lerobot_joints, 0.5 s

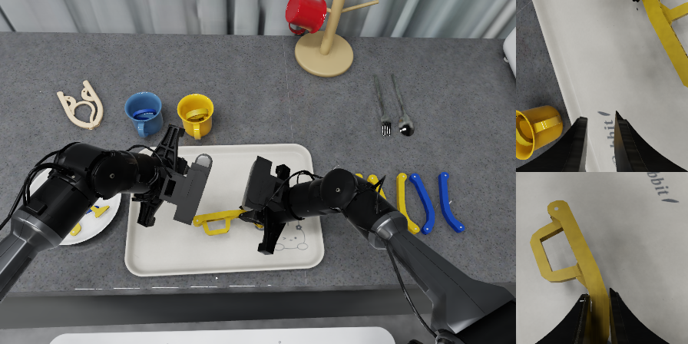R joints 28 85 -56 47 44 -76, 274 -47 65, 16 65 -74, 97 -26 -2, 12. L joints -31 88 -76 -18 52 94, 319 64 130, 39 -39 -83, -78 34 -53, 21. Camera 12 -16 745, 45 -7 -89, -5 -100 6
{"right_j1.pos": 27.6, "right_j2.pos": 85.5, "right_j3.pos": -56.1, "right_j4.pos": 46.9, "right_j5.pos": 44.4, "right_j6.pos": -76.2, "right_grip.pos": 12, "left_j1.pos": -31.4, "left_j2.pos": 87.5, "left_j3.pos": -76.2, "left_j4.pos": -18.1, "left_j5.pos": 51.9, "left_j6.pos": 94.0, "left_grip.pos": 21}

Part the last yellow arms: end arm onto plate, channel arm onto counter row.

{"right_j1.pos": 27.6, "right_j2.pos": 85.5, "right_j3.pos": -56.1, "right_j4.pos": 46.9, "right_j5.pos": 44.4, "right_j6.pos": -76.2, "right_grip.pos": 0, "left_j1.pos": -27.5, "left_j2.pos": 82.3, "left_j3.pos": -63.6, "left_j4.pos": -41.9, "left_j5.pos": 48.5, "left_j6.pos": 91.2, "left_grip.pos": 21}
